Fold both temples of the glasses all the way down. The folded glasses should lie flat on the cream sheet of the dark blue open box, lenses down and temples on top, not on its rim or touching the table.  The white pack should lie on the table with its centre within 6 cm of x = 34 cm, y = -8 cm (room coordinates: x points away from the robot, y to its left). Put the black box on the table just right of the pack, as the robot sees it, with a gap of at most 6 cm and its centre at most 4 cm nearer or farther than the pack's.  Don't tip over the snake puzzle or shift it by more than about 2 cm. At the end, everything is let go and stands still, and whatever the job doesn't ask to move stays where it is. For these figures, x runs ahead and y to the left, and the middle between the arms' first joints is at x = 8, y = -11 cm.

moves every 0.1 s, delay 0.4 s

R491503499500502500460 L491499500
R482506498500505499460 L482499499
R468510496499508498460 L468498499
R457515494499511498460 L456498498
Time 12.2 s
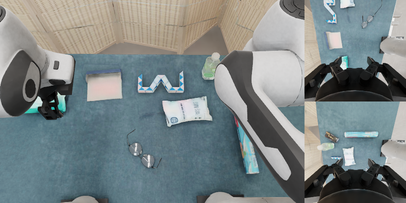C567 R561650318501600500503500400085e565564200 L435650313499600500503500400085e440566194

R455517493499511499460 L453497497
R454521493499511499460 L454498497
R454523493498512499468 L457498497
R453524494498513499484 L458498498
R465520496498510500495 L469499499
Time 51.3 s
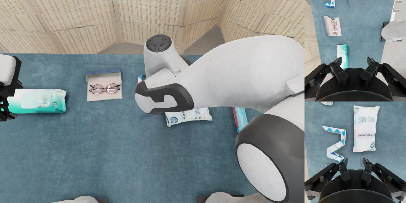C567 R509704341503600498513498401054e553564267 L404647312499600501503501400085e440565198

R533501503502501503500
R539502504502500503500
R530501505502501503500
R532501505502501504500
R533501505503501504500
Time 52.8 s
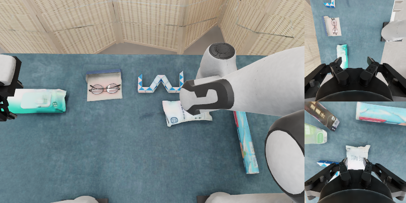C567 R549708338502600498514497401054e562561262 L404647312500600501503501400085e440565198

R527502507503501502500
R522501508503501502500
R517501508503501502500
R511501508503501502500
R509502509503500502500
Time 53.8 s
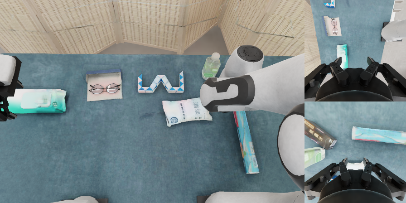C567 R569710337502600497513497401054e566561262 L404647312500600501503501400085e440565198

R506503509503501502500
R504503509503501502500
R503503509503501502500
R502502510503501502500
R502502510502501502500
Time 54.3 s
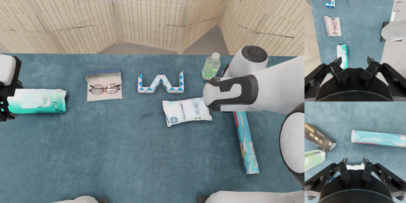C567 R572710336502600498513498401054e567561262 L404647312500600501503501400085e440565198

R502502510502501502500
R502503509
R502503507
R501503506
R500503505
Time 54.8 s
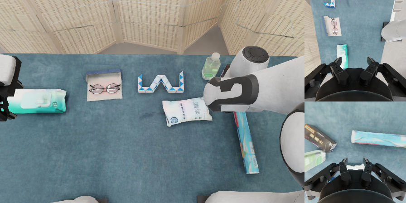C567 R572710337501600499513498401054e567561262 L404648312500600501503501400085e440565198

R499503504
R499502504
R499501502
hold
hold
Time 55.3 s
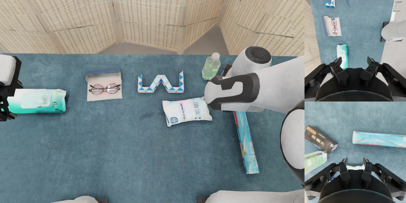C567 R573710338500600500512500401054e568562263 L404648312500600501503501400085e440565198

hold
hold
hold
hold
hold
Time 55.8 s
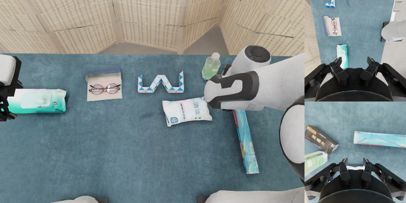C567 R573711339500600500512500401054e568562265 L404648312500600501503501400085e440565198

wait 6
R499508499
R498517500
R498528500
R498538500
R494536500
R490530499
R486520501
R484510502
R482505504502499498500
R480503504502497498500
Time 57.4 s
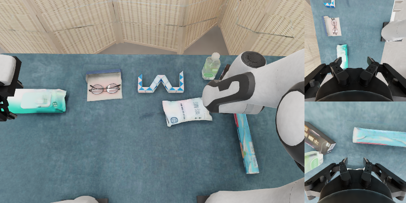C567 R571718338499600499513499401054e569565270 L404648312500600501503501400085e440565198

R473503505502492498500
R466504505501488499500
R459504504501485499500
R454504504501483499500
R452505502501481499500
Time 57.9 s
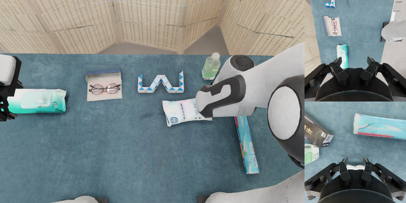C567 R565721338499600499515499401054e568566273 L404648312500600501503501400085e440565198

R452505501500481499500
R453506499500480500500
R454506498500479500500
R455507496500477499500
R456507495500476499500
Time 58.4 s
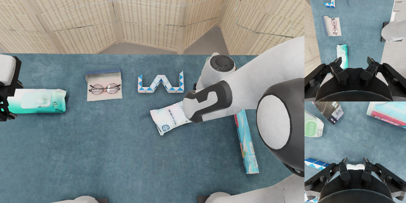C567 R549720338500600500535500406054e563566273 L404648312500600501503501400085e440565198

R455508493499475499500
R455508490499475499500
R455509488498474499500
R456509485498473499500
R459509484498474499500
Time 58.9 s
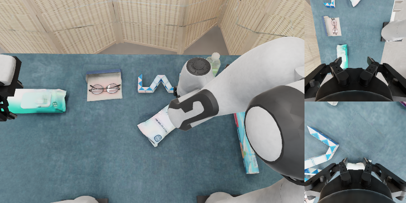C567 R532720335499600501559501419054e558566273 L404648312500600501503501400085e440565198

R464509484498476499500
R473509487498481499500
R478509489498484499500
R483510490499486499500
R485510491499487498500
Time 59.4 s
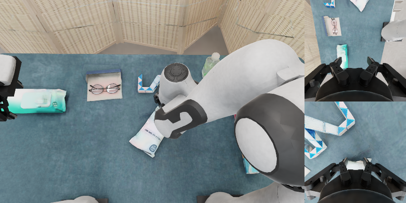C567 R516720330499600502581502441054e554567273 L404648312500600501503501400085e440565198

R487510492499490499500
R488509493498491499500
R489509493498492499500
R490509493498492499500
R491509494498492499500
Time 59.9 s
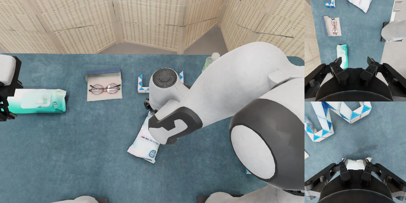C567 R508720326499600502590501456054e552567273 L404647312500600501503501400085e440565198

R492509494498493499500
R492509495499494499500
R494509496499495499500
R495509497499496499500
R497509498498498499500
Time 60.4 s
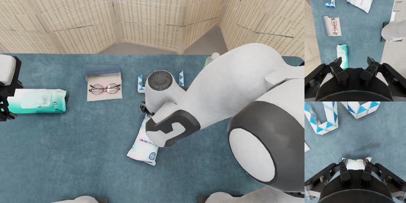C567 R505720324499600501593502463054e552567273 L404647312500600501503501400085e440565198

R497509498
R498509499
R498509499
R498509499
R498508499
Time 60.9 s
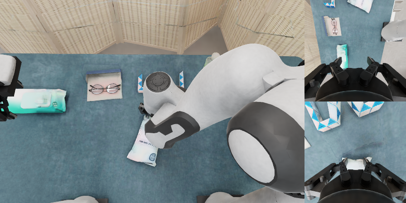C567 R504720323499600501594501466054e551567273 L404647312500600501503501400085e439565198

R498507498
R498506498
R498506498
R498497499
R498487500
R503469502499500500511
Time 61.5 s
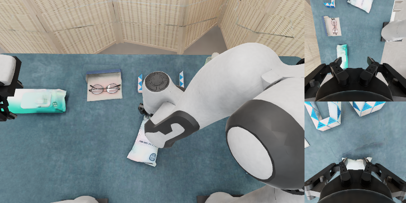C567 R504720323500600501595500468054e551567273 L404647312500600501503501400085e439565198

R509451506500500500511
R530442514501500499511
R549439522503501498500
R559449522503501498500
R561461518503501498500
R557472512502501499500
R541483504
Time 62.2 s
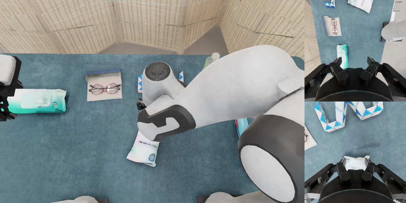C567 R503713324498600497595501469065e553565268 L404647312500600501503501400085e439565198

R539484504
R540482505
R546478508
R538480506502502499500
R539478508502502499500
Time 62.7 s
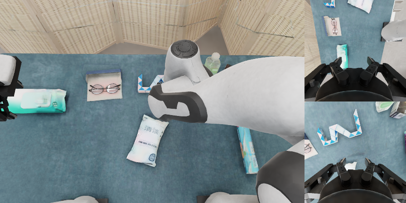C567 R522699334499600499595500470065e556559255 L404647312500600501503501400085e439565198

R539477509
R543475512
R534478509
R535477511
R536477512
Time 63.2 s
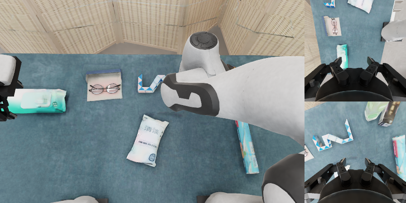C567 R534696338500600499595500469065e558559252 L404647312500600501503501400085e439565198

R541475514
R533479511
R534479512500503501500
R535480514500503501500
R540479517499503501500
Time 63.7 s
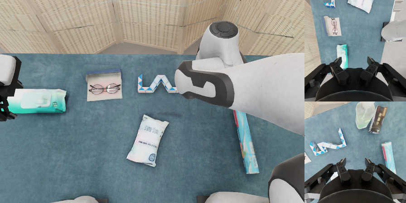C567 R547691343501600499595499469065e559558250 L404647312500600501503501400085e439565198

R532483514
R534485517499503501500
R534488520498503502500
R539490524497504502500
R531493521498503501500
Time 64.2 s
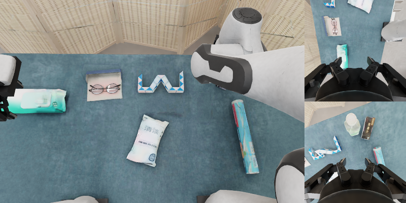C567 R559685349500600499594500467065e562558251 L404647312500600501503501400085e439565198

R533495524497504502500
R535496526496504502500
R539495529495505502500
R532495525497504501500
R534496527496505501500
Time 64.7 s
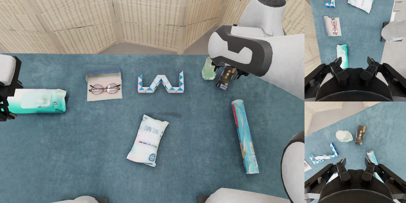C567 R571681355498600497593501463065e565559254 L404647312500600501503501400085e439565198

R535497528495505501500
R538496531494506501500
R531496526496505501500
R529506528496505501500
R526516528496505501500
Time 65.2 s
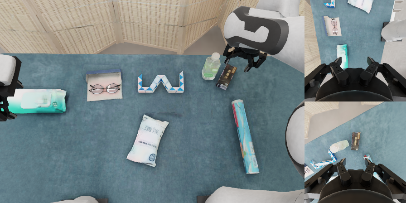C567 R580681362495600493591502458065e569562262 L404647312500600501503501400085e439565198

R525521528496505501500
R517530524497505500500
R510533519498504499500
R504532514499503498500
R500526512501503498500
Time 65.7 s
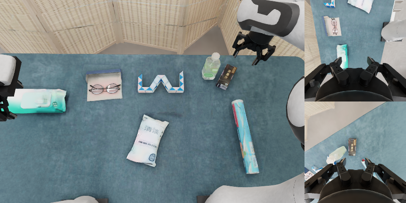C567 R591683372491599487588502452065e575568274 L404647312500600501503501400085e439565198

R499519512502502498500
R498513511502502497500
R499509511502502497500
R500504510502502497500
R501503510503502497500
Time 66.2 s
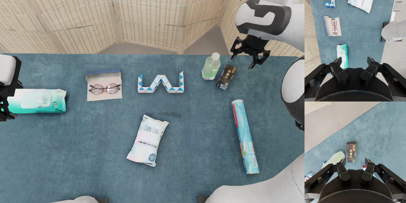C567 R593697375489598483587501451065e580575284 L404647312500600501503501400085e439565198

R502503510503502497500
R502503510503502497500
R501504509502503497500
R501503509502503498500
R501502509502502498500
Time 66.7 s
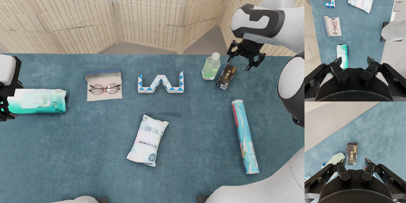C567 R592702376489598483587501451065e580577287 L404647312500600501503501400085e439565198

R502499509503502498500
R503497509503502497500
R503496509503502497500
R503495508502502497500
R502495508502502497500
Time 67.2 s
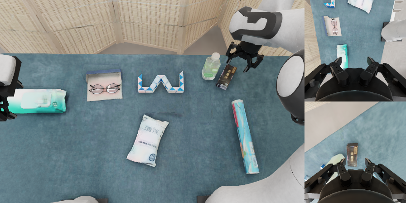C567 R591705376489598483587501451065e580579288 L404647312500600501503501400085e439565198

R502495507502502498500
R501496505
R501498502
hold
hold
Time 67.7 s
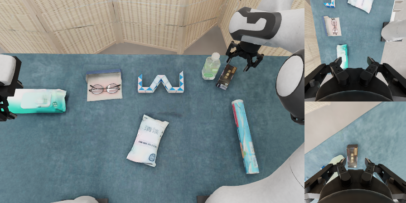C567 R592705378490598484587500450065e580579288 L404647312500600501503501400085e439565198

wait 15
R499507501
R498514503
R497525505500501500500
R496533507
R496535507
R496533507
R497527507
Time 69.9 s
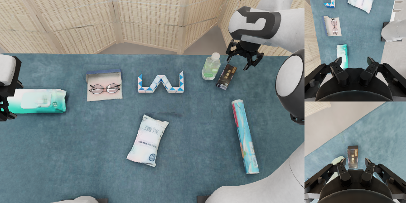C567 R592705379491598485586500449065e580579289 L404647312500600501503501400085e439565198

R497521508
R498516508
R498512509
R498512509
R498514509
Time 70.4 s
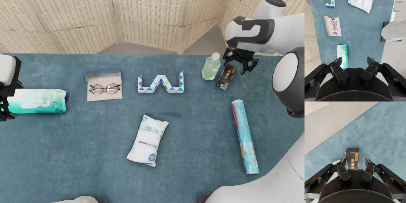C567 R591715379490598485586500448065e582583293 L404647312500600501503501400085e439565198

R499516508
R499515508
R500513508
R500510509
R500507509
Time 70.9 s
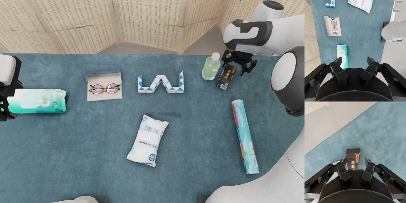C567 R591718379490598485586501448065e582585294 L404647312500600501503501400085e439565198

R500506509
R500505509
R500505509500501499460
R500505509500501500460
R500505506500501500460
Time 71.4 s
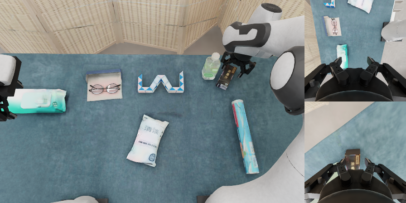C567 R591720378490598485586501448065e582586295 L404647312500600501503501400085e439565198

R501504503500500500460
R501504501499500500460
R501504500499500500460
R501504500499500500460
R501504500
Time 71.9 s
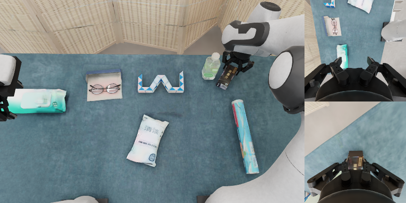C567 R590720381491599486585500448041e582587296 L404647312500600501503501400085e439565198

R501504500
R501504500
R501504500
R501504500
R501504500
R501504500
R501504500
R501504500
R501504500
R501504500
R501504500
R501495500
R501485500
R509468492
R516451484
R518440465
R517433449499498501490
R510447450499497501490
